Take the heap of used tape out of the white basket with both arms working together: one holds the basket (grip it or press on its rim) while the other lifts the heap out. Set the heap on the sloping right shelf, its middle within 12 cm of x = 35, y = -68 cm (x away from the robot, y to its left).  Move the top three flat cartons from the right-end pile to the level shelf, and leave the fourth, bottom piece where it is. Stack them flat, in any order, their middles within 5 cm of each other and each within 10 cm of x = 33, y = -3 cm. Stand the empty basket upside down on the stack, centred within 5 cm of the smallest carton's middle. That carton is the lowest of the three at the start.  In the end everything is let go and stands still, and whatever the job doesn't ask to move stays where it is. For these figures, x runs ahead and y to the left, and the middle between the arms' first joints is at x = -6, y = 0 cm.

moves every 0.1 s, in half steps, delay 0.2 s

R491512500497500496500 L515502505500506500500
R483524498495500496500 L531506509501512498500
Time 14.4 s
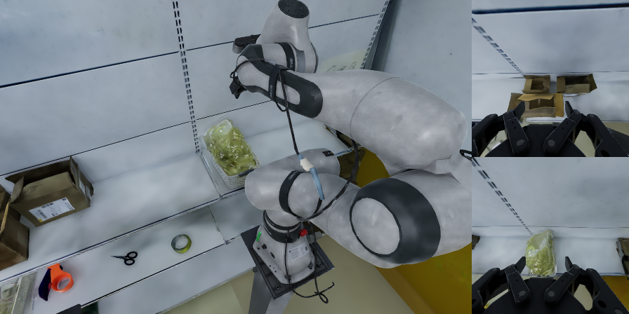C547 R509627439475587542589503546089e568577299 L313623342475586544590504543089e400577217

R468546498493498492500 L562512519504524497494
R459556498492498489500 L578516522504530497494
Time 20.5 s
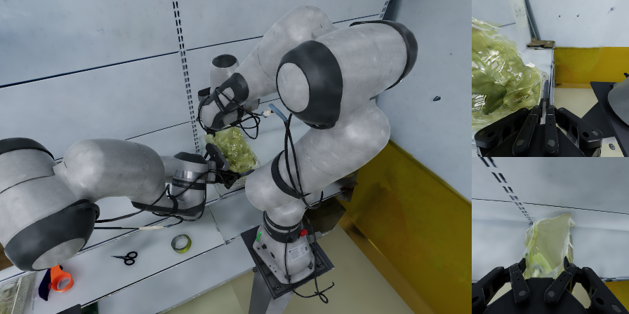C547 R487675443493597524587494549081e543550341 L503701409570559541549501413010e424587306

R499504497
R499504497
R499504497
R499504497
R499504497
R498504499
R502492501
R507480503
R511454505
R509430509 L493502505
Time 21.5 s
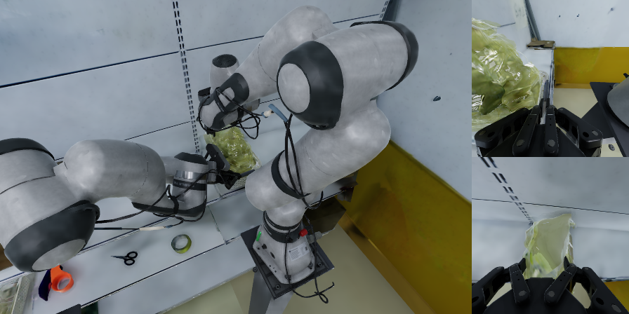C547 R487675443493597525587494549081e543550341 L503701409570559541549501413010e424587306

R508404502 L493502505
R511394496 L495502502
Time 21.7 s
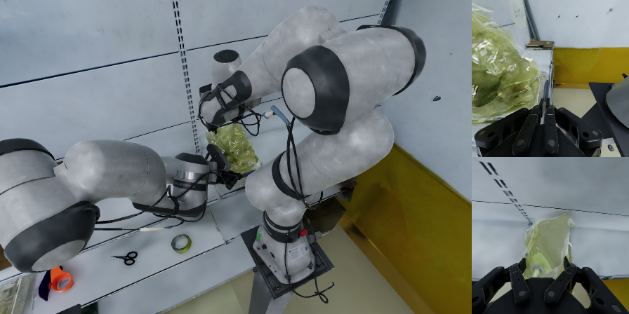C547 R489669444494597525587493548081e546551337 L504701409570558540549501413010e424587306

R516400499
R523414502
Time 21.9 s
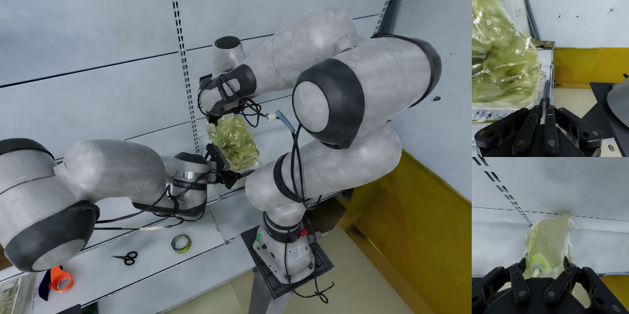C547 R489662444494597525587493548081e548552333 L504701409570558540549501413010e424587306

R540446515498502499490
R555460524500506500490
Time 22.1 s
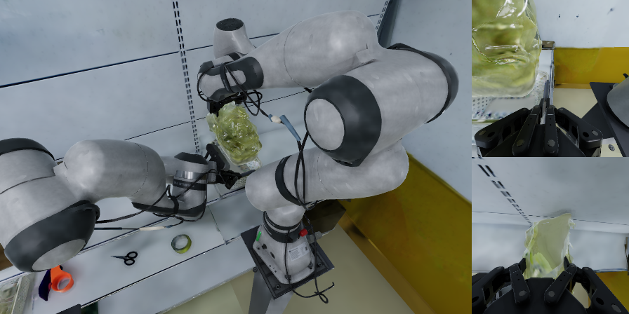C547 R492649444494597525587493548081e552555326 L503701409570559540549501413010e424587306

R581484539500508500490
R595496546500508500490
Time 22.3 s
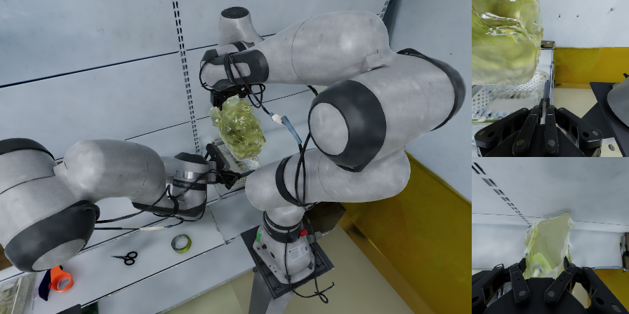C547 R496644445494597524588493547081e553556324 L503701409570559540549501413010e424587306

R610504553500508500490
R609504559502510501490
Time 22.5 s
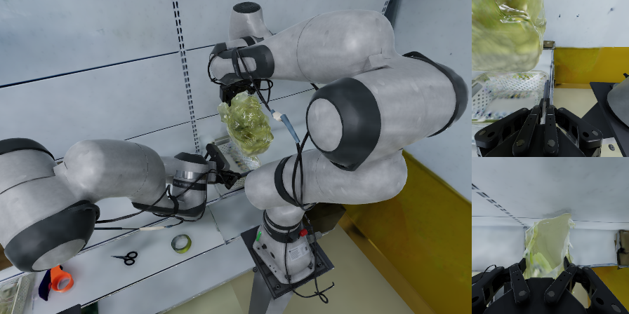C547 R502643448495597524589494545081e553556324 L503701409570559540549501413010e424587306

R611504560502510501490
R612504558501510498490
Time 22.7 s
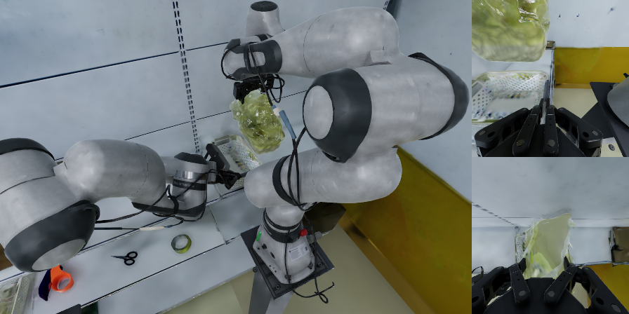C547 R514644453496597524591494542081e552555325 L503701409570559541549501413010e424587306

R608504557500510500490
R606506556500508500490
